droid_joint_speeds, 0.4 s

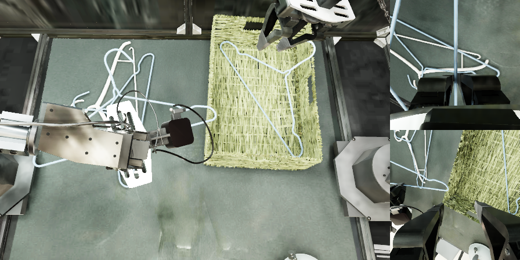R joints -40 -13 7 16 75 34, 185 -155 300, 1 45 -89, 24 -87 -43, 39. L joints -4 10 9 20 82 -24, 52 117 148, 31 12 -94, -90 -26 -33, 3. Camera -117 -18 710, 33 -1 -94, 1 -100 1

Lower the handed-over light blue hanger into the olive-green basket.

[0.14, -0.14, 0.10, 0.06, -0.17, 0.25, 0.22, -0.15, -0.31, 0.39, 0.29, -0.32, 0.61, 1.00]
